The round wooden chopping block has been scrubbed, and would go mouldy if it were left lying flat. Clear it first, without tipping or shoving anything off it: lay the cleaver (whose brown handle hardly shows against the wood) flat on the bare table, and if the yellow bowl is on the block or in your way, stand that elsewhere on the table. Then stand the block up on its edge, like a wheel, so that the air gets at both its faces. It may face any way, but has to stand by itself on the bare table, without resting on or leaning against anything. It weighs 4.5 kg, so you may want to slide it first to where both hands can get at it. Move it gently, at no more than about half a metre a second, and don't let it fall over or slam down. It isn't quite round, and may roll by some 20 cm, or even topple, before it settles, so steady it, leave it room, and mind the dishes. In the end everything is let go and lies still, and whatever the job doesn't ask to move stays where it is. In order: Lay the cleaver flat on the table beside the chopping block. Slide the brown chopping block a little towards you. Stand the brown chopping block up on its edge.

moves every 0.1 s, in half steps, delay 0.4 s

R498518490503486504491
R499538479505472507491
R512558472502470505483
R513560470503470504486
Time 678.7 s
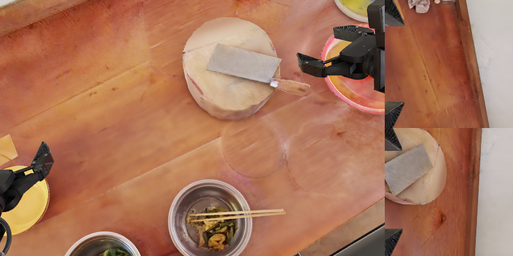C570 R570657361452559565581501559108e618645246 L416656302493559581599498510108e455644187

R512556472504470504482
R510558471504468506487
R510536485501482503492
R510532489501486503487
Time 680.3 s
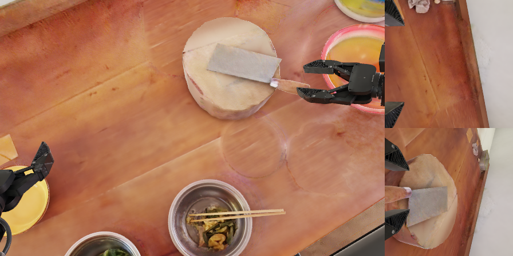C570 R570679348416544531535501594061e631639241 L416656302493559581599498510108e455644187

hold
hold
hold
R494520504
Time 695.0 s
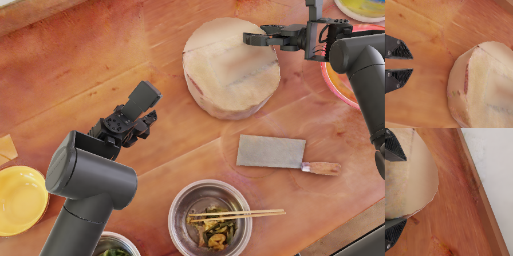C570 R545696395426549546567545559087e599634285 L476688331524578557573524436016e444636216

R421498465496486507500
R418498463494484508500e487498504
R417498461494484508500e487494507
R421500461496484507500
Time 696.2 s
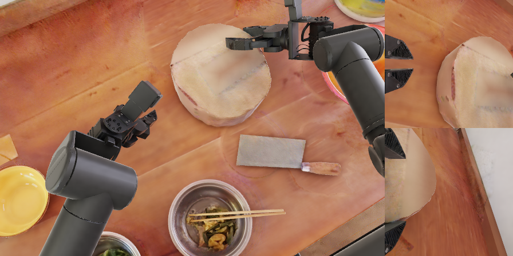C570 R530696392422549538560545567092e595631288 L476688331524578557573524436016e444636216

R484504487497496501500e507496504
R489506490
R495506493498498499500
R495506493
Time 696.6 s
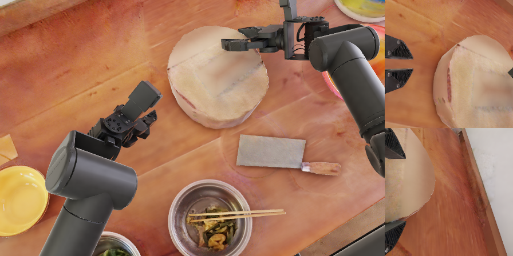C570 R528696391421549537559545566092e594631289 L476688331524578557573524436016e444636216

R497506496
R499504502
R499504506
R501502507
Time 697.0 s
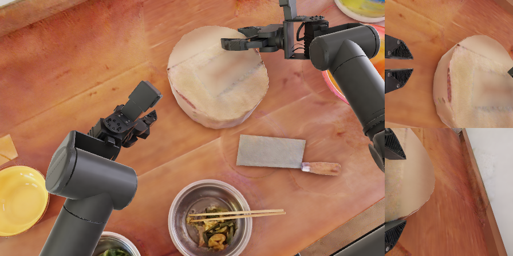C570 R528696392421550537560544567089e595629290 L476688331524578557573524436016e444636216

R502500505
hold
hold
hold
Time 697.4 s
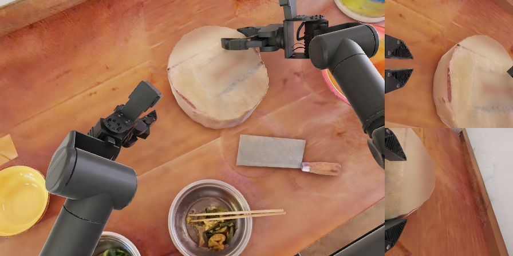C570 R529697393421550536559546567087e594628292 L476688331524578557573524436016e444636216

hold
hold
hold
hold
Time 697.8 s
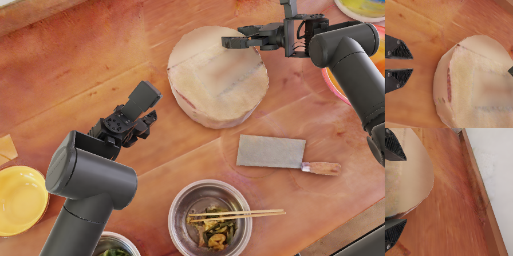C570 R529697393421550535559546567087e594629291 L476688331524578557573524436016e445636217

R514502494500508500500 L516520517500504500500
R531502487500518500500 L532538534
R538508481499518502500 L538540537500504500500
R528510480502518496514 L530546529
R518506482505520489505 L525558526
R504502484504512496500 L516542513
R499506484504510496506 L516540508
R503506490504514491506e509518469 L513542513
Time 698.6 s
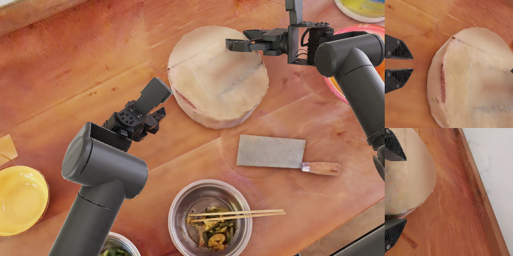C570 R534697391427551546568543560089e598635283 L482696338526578557572524435016e450638221

R498504486504512491505e510514471 L516544508
R499506484504510491510 L512536508
R497506487504510491508 L512528508
R493506487504508493506 L512522508
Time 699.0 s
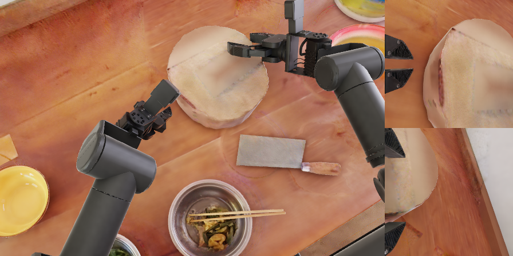C570 R535697389435552555576537554098e600640275 L486706341526578557572524435016e454639224

R496504489503506495500 L509516509
R498504490502506496500e513502493 L505512507
R496504491e516498499 L508508506e496494512
R496504491 L511506510e496492513
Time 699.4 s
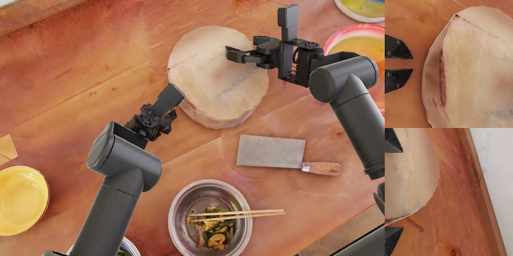C570 R535697388443554562582530550107e600643271 L488712342526579556572523434016e458640226

R494504490 L508504511
R492502489 L506506510
R495502493 L510502507
R496502496 L504500502
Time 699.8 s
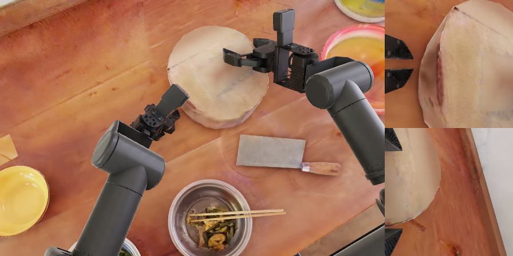C570 R534698386445554564583528548107e601643269 L490714343526579556572523434016e459639228

R499502497
R499502497
R499504497
hold
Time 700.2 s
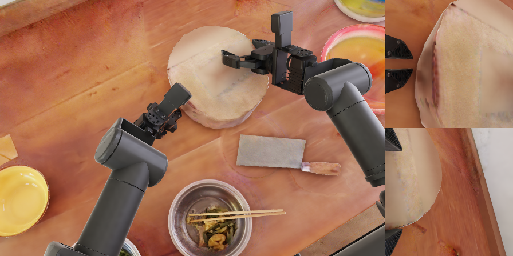C570 R533698385445554564583528548107e601644268 L491715344526579556572524434016e459639229

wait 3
R494500495 L504498504
R487500489 L508498506
R481498488 L510496507501502498500
R477496488498496504500 L509496504
R470494485499494506500e512494508 L509496504
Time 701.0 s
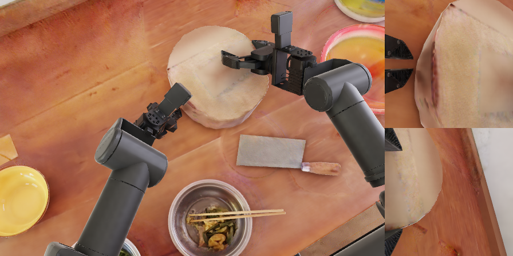C570 R533698385446554564584528547107e601644268 L491715344526578557572524434016e459639229

R464492482498492508500e513494509 L512494504501502498500
R465496480498490504500 L508496502e489492508
R461494480497492505500 L510496503e489490508
R455492478498492508500 L511492505
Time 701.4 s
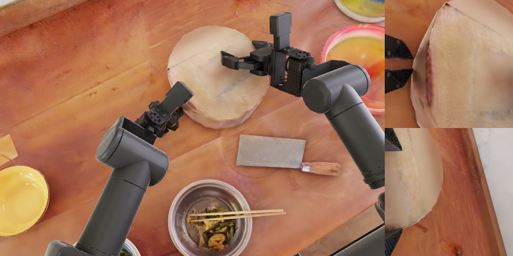C570 R533698385447554565584528546108e601644268 L493714346527578557571524434016e459639230

R453492477498490508500 L513492506
R449490477497490510500e502496505 L514490507501502498500
R444490474497488510500e504496506 L516488508
R445490472497488510500 L518488509504502497500
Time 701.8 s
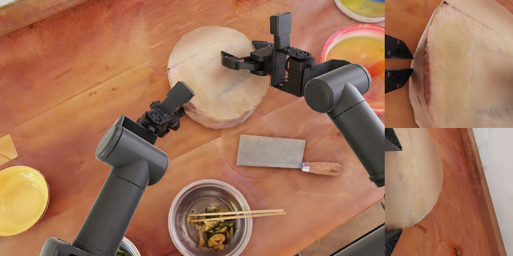C570 R533698385446555564584527547108e603643269 L493714345527578557571524434016e458638231

R443488471497490510500 L518488509
R442488473497490510500 L519488507
R442488473497490510500 L519488507e496494507
R443488471497490510500 L518486509e496494509
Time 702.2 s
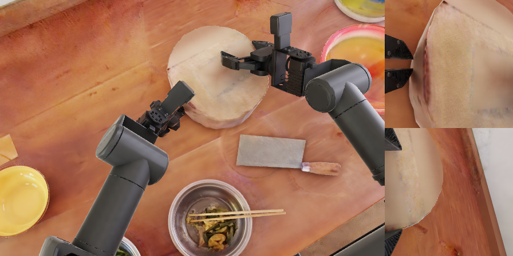C570 R533698385446554564584527548109e604642270 L493714345527578556571524434016e458638231

R443488471497490510500 L518486509
R445488472497490510500 L519486507
R444488474496490512500 L519486507
R442488473496490512500 L519488507
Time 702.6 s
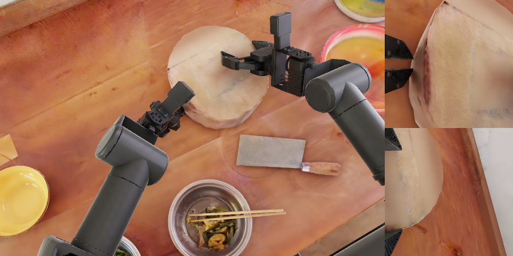C570 R533698385446554564584527547109e604642270 L493714345527578557571524434016e458637231

R443488471497490510500 L519488507
R436482472498488513500 L526482511503504495500
R429476471499486515500 L534478512503506495500
R427476468497486514500 L538476514505506494500
R423478466497486514500 L542474514505506494500
R422472468499486515500 L540474513505506494500
R422468468500486513500 L540474513505506494500
R421462470500486513500e499498506 L540474513505506494500
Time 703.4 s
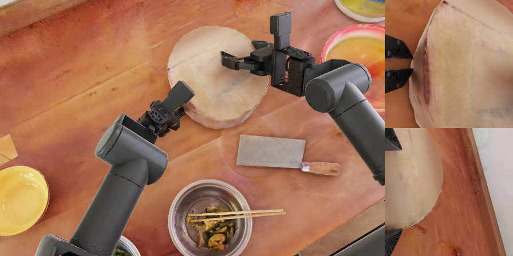C570 R532698385446554564584527548109e605642270 L493714345527578556571524433016e457637232

R419458469503486513500e499498506 L540474513505504494500
R419458466504486511500 L538474512505504494500e495492511
R419458464504486511500 L540474513505506494500e495490511
R423462462502486510500 L539472515505508494500
R427468459500486509500 L539472515506506492500
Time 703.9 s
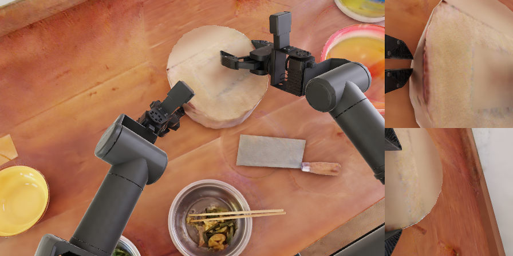C570 R532697385446554564584526548109e605642270 L493714345527578556571524433016e457637232

R426468456501486507500 L539472515508506493500
R426470456502486505500 L539472515508506493500
R427470454500486504500 L539472515507506495500
R427472454500486504500 L539470515507506495500
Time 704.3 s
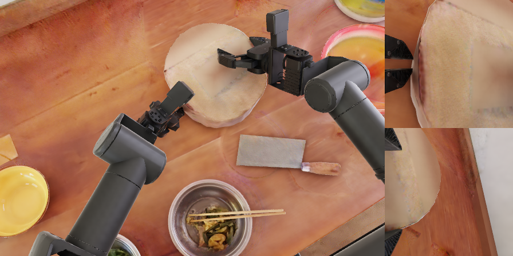C570 R530693384447553566584524549109e606642270 L493715345527578556571523433016e456636232

R427472454500486504500 L539470515508506493500
R428474453500486504500 L538470517506506492500
R430480456499486506500 L538470517506506492500e496492512
R430482456498486508500e500500500 L538470517506506492500
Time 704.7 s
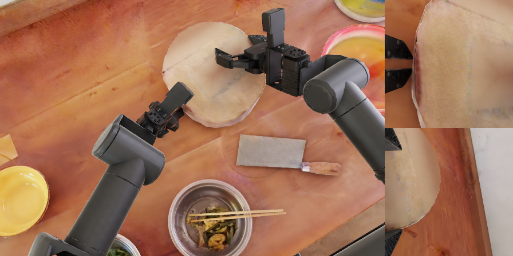C570 R528689383449554567585518550109e606642269 L492715345527578556571524433016e455636232

R431482454499488506500e502500501 L538468517507506495500
R430482452499486506500 L538468517508506493500
R430482452498486508500 L538468517510506489500
R431484454496486507500 L540468518510506489500
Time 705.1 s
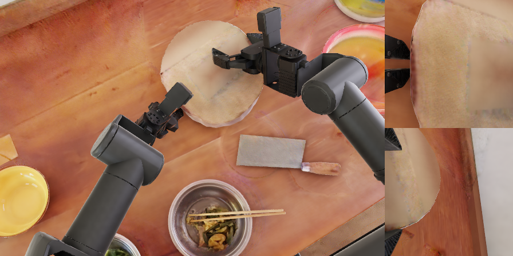C570 R527687382451554569586514550109e607642270 L492715344527578556571523433016e454635232

R433486455496486507500 L540468518510504489500
R435490456496486509500 L539468520509504491500
R434492458495486511500 L539468520509506491500
R436494459495486511500 L539468520508506493500
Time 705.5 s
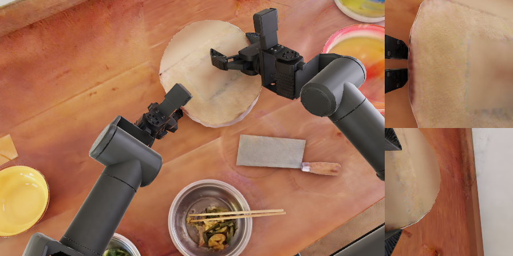C570 R526685381452554570586511550109e608642270 L492715344528577557571523433015e454635231

R436494459495486511500 L539468520508506493500
R436494459495486511500 L539468520508506493500
R436494459495486511500 L539468520508506493500
R436494459495486511500 L539468520508506493500
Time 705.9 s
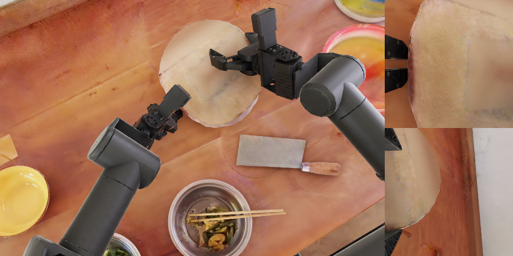C570 R526685380453554570586511550109e607642270 L492715344528577558571523434015e454635231

R436494459495486511500 L539468520508506493500
R435490456497486510500 L540468518508506493500
R431486454497486510500 L538468517509506491500
R428480453499486506500 L538470517510506489500
R426480452499486506500 L538470514511504487500
R425478449498486504500 L538470514513504484500
R424478446499486502500 L536470513513506484500
R419474444501486503500 L533472514513506482500
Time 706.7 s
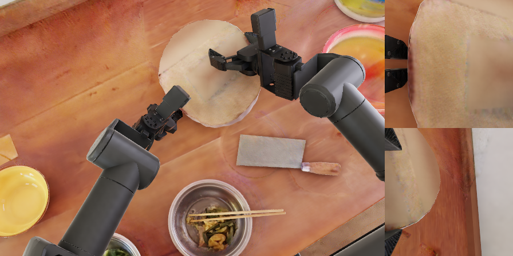C570 R525683380453553570586509551109e607642270 L492715344529576558571523434015e453636230

R418476441501486503500 L533472514514504480500
R419476439499486502500 L531472513513504482500
R419478437497486501500 L530472515515504483500
R419482437497486501500 L530472515515504483500
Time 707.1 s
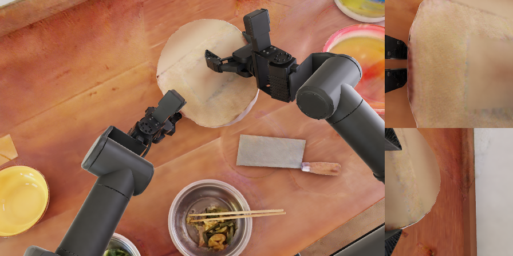C570 R522680378456554572586503551109e606642270 L491715344534571561573522435015e452637227

R419486437497486501500 L529472514515504483500
R422488437497486501500 L529472514513504482500
R423490435497486501500e484500505 L527472513513504482500
R431500441494486504500e490498506 L528470516512504486500
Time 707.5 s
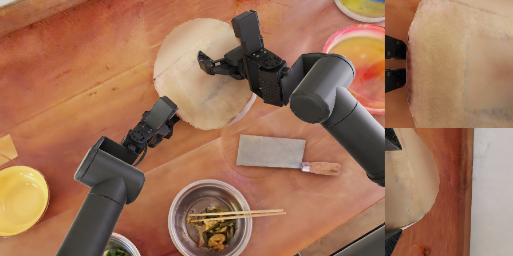C570 R518675374459553574586496550109e604642270 L491716343539565566574520436015e452638224

R436504444494486504500 L528470516511504487500
R441508444493488501500 L525470517513504488500
R439510443494488499500 L525470517513502488500
R439510443493486501500 L523470516510502489500
